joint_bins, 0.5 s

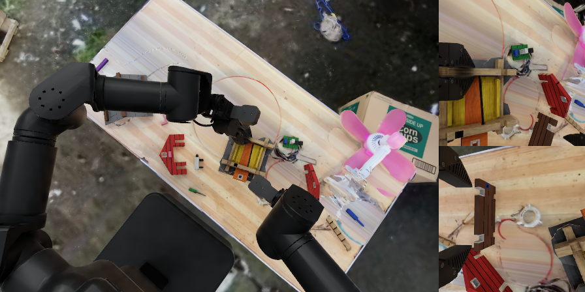R joints -118 -33 127 -114 -58 69 40, 429 -229 125, 0 -27 -96, 100 -3 1, 91. L joints -98 33 -109 -84 73 40 -26, 545 33 111, 17 -47 -87, -94 -34 0, 12. Camera 342 -12 985, 14 11 -98, 62 -78 0

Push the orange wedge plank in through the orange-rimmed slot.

132 128 128 130 128 128 126 215 128 128 128 128 128 128 128 0
